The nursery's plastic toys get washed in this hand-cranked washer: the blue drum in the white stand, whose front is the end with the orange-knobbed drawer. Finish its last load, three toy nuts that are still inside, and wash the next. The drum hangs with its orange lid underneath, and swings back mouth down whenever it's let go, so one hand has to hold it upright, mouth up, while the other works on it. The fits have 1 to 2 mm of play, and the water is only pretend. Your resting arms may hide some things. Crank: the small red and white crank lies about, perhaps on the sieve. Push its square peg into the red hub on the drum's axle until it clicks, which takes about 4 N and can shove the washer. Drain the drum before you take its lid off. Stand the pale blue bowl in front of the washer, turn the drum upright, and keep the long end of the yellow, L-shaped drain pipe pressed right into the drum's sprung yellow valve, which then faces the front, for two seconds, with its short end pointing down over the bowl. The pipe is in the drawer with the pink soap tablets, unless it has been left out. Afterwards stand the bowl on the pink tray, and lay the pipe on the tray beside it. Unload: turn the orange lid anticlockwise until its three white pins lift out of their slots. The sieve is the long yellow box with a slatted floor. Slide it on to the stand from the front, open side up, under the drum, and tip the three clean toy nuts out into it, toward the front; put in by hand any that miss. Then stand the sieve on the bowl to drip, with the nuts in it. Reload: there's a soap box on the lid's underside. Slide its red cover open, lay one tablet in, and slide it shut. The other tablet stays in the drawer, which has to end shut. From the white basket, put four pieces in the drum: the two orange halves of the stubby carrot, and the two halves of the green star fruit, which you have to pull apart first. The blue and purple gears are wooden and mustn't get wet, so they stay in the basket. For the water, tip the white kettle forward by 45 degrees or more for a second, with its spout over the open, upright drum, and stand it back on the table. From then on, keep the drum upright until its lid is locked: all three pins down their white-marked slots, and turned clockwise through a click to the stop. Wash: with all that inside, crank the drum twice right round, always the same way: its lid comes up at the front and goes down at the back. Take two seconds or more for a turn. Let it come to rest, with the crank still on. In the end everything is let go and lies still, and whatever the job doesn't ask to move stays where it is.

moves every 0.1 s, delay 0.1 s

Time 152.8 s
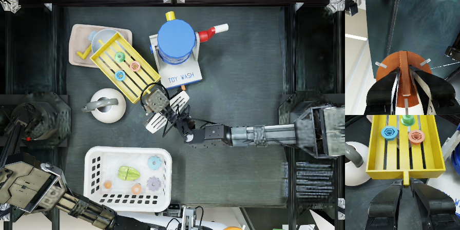C589 R483689272445559559573498569008 L538639173596471502505526596012

R464497537500504503493
R464496538501504503493
R465496538501503504493
R472494530501503504493
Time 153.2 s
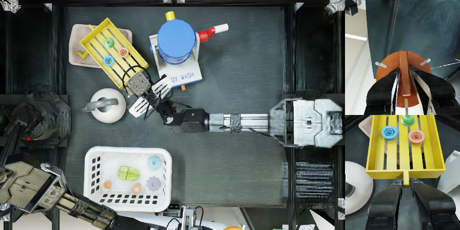C589 R472694283448559562576498565008 L538639173596471502505526596012

R478490522501502504493
R486486513501501504493
R490483506501499504493
R493483504501499503493
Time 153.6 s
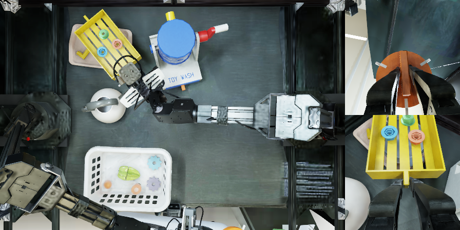C589 R468695288449559563577499564008 L538639173596471502505526596012

R493482503501499503493
R493483504501500503493
R494483505501500504493
R496486504501500503493
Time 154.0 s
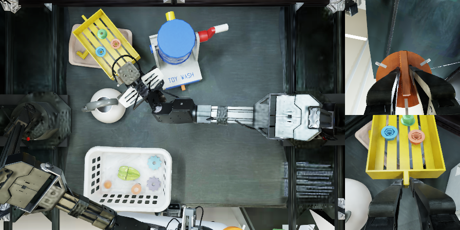C589 R467694288449559563577499564008 L538639173596471502505526596012

R497490502
R498491501
R499493499
R499495499
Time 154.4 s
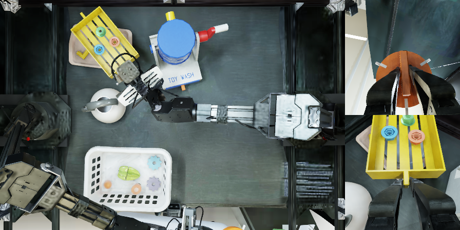C589 R466693289448558563577499564008 L538639173596471502505526596012

R500495499
R500495500
R500495500
R499497499
hold
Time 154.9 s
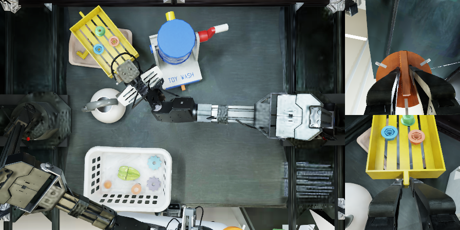C589 R466692289448557563577500564008 L538639173596471502505526596012

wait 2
R500505499499500499493
R500510499498500499493
R500516500
R500517500
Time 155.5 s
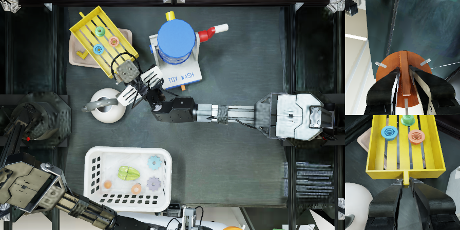C589 R466692288447558562577501564008 L538639173596471502505526596012

R502520501
R502523501499500497493
R504522502499501496493
R504522502499501496493
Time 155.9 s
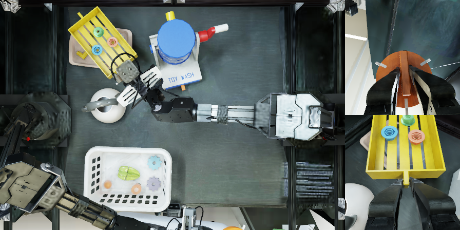C589 R465692288447558562577502564008 L538639173596471502505526596012

R504519502499501497493
R504518502499501497493
R504518502499500497493
R503517501500500497493
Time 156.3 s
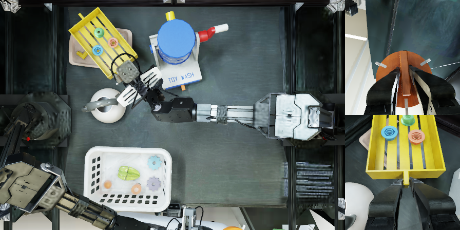C589 R465693288447558562577502564008 L538639173596471502505526596012

R503515502500500497493
R503511502
R502506501
R501503501
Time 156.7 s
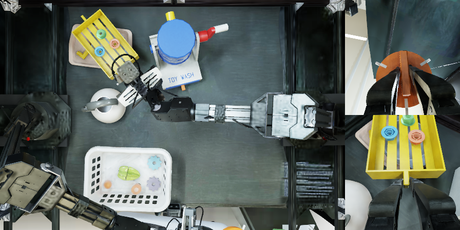C589 R466697289448559562577500564008 L538639173596471502505526596012

R501502500
hold
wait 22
R500499501500501500519 L503506506
R500499500500500500519 L506514512500498500490
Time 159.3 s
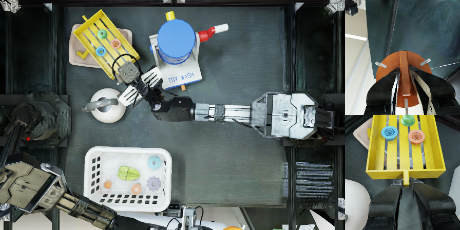C589 R466697289449559562577500564011 L538639173596471502506526596012

R500499500500500500515 L513530526500495501490
L519546539501492502490
R499485500 L519543537501492501490
R500472500 L515534530501494501490
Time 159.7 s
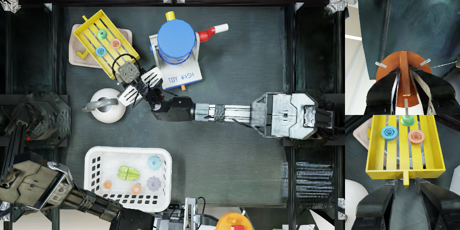C589 R467698289449560562577499564026 L542648183595471508500527596012

R501445497502495505500 L507519516501497501490
R501419493505490511500 L503512506
R509411481508483515500 L501508501
R516414471509478515500 L501508500
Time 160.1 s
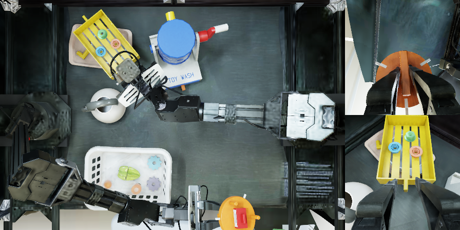C589 R468677287439552559570502571026 L543652186595471510498527596012

R524426458509472513500 L501508500
R528432448509468512500 L501508500
R533442440509465511500 L500505501
R537448438509464510500 L500504501
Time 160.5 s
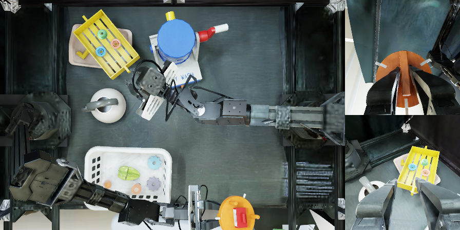C589 R477652272414535537540502592026 L543653186595472510497526596012

R542462434510462505500 L500502500
R547473432510461502500
R548488435510463497500
R535499457507475496500
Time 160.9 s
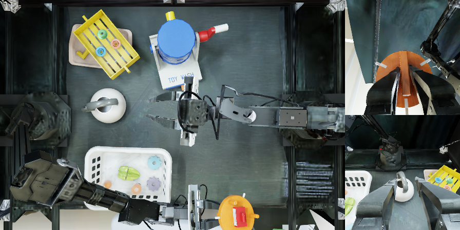C589 R493638249403526497495492600026 L543653186595472510497526596012

R538506458509474492500
R545510450513469488500
R552508441515464486500
R554506441519464484500
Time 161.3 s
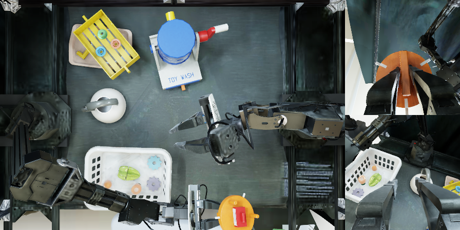C589 R508638232413538468458479588026 L543653186595472510497526596012

R554501441521465483500
R554491443524466485500
R554483447526468487500
R555475451529470489500
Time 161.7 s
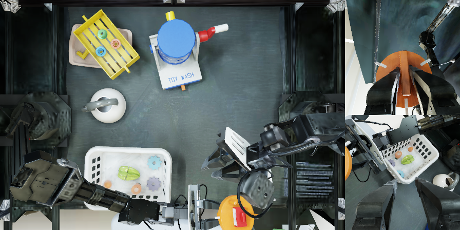C589 R529636213440564452423467554026 L543653186595472510497526596012

R555470452530472491500
R546480456527477492500
R535493459523481492500
R516512469519488491500
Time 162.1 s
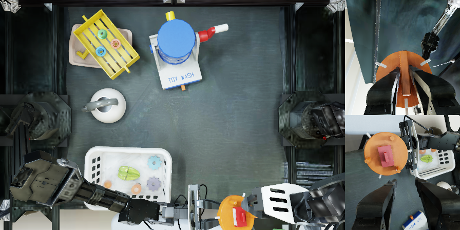C589 R547627199459583462409462516026 L543653186595472510497526596012

R504523476517493490500
R495527484510497493500
R493523488504499496500
R494516492
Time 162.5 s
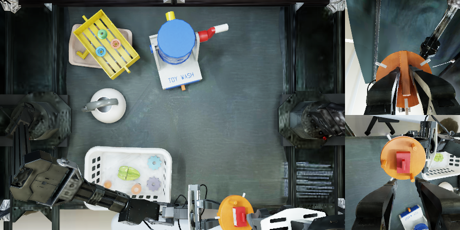C589 R548633194466590472406466505026 L543653186595472510497526596012

R497513493
R499511494
R499510494
R499510494
R499510494
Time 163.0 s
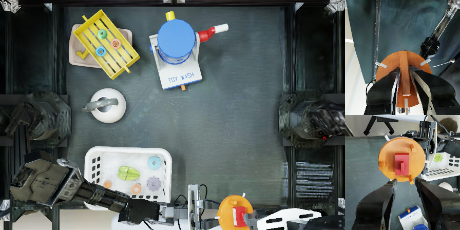C589 R547634193466590473406466505026 L543653186595472510497526596012

R500507495
R500504497
R500502499
hold
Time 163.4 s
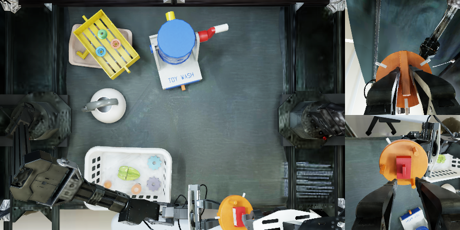C589 R547636192468591473405468505026 L543653186595472510497526596012

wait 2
R498507498501501501500
R498513495501501502500
R495517494
R494518495
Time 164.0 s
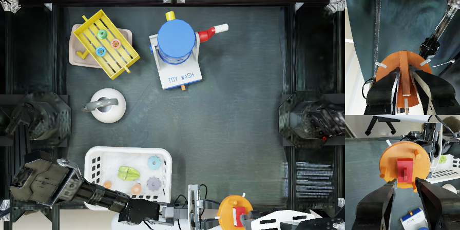C589 R547639190467590473406467506026 L543653186595472510497526596012

R495511498
R497505500
R498501501
hold
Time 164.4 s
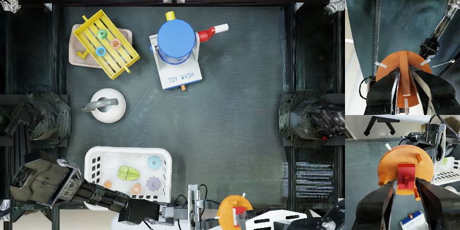C589 R545642190466590473406467506026 L543653186595472510497526596012

R494498502
R491496503
R485493503500500501488
R481490504500501501488
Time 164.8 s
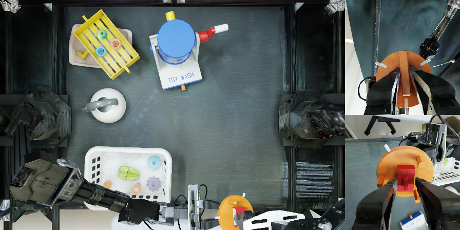C589 R544643189467591474406467505022 L543653186595472510497526596012

R479489505500501501491
R479489505500501501491
R481489506500501501491
R482490506
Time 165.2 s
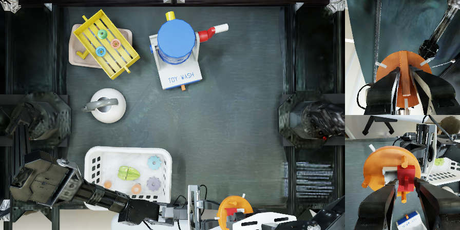C589 R538641189467591474406468505022 L543653186595472510497526596012

R487491505 L501501502
R492494504
R495495503
R495494504 L501500502
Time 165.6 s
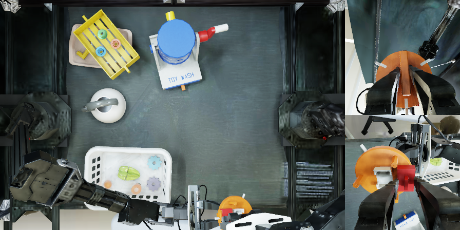C589 R536640189468591474405468505022 L543653186595472510498526596012

R495494505
R495495505 L501501502
R495495504 L501500502
R498497502
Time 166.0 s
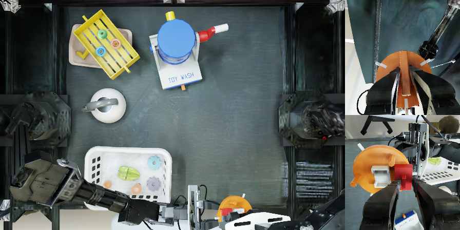C589 R535640190467591474406468506014 L543653186595472510497526596012

R498497502
R498497501
R499498501
R499498501
R499498501
R499499501
R499498501
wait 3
R500499500500500501508
R499499501500500501508
R500499501500500500505
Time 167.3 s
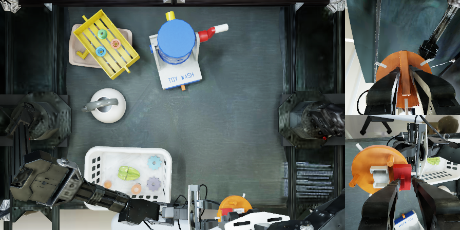C589 R535639190466591474406467506022 L543653187595472510497526596012

R502499499
R504492501
R507487503
R509480509
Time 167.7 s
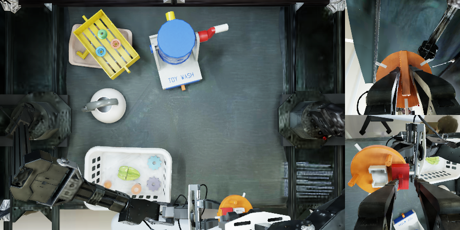C589 R535637191466590474406466506023 L544654187596473511497526596012

R512476513
R509487525502497497500 L498498498
R504498536503496495500 L498499498
R496514552504496493500 L499498497
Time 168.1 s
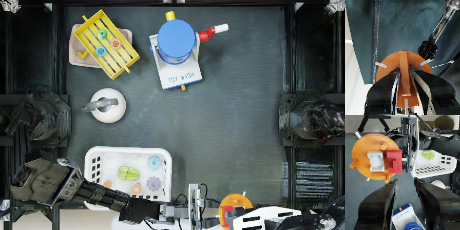C589 R535630200466591476406466503023 L544654187596472511497526596012

R491524561504497492500 L498498498
R489531566505496490500 L499500497
R489533566505495489500
R487537565505495488505 L499500498
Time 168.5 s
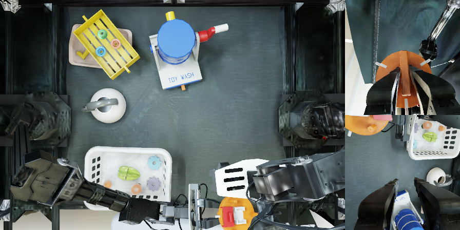C589 R529635224471594481405469497023 L544654187595472511497526596012

R487538564505495488505
R488544560505495488505
R488546557505494489500
R489555551505494489500
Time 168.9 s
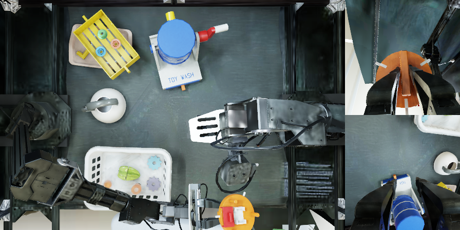C589 R522648248481597488403480489028 L544654187595472511497526596012

R490562546505494489500
R493570537504494489500
R496575532504494489500
R497578528504495490500
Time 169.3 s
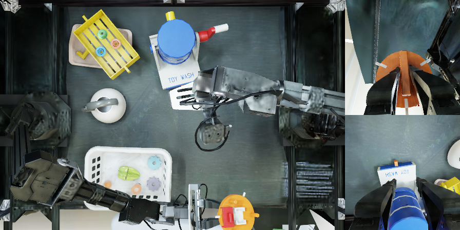C589 R516668265489599494402488481028 L544654187595472511497526596012

R498578526504495490500
R501575519503495491500
R504571514502496492500
R506554505501497494500
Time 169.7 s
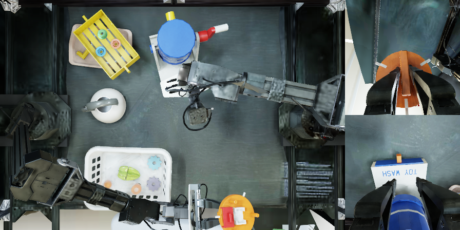C589 R512692275496600500403496477028 L544654187595472511497526596012

R507539497500498495500
R508523493499498496500
R510515491498499495500
R509509491498499496500
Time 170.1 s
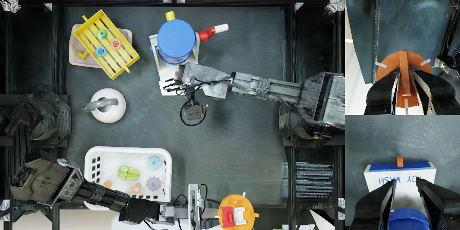C589 R512700277496600502403497476028 L544654187595472511497526596012

R510508491498499496500
R510508490498499496500
R509507490498499496500
R506504493499499497500
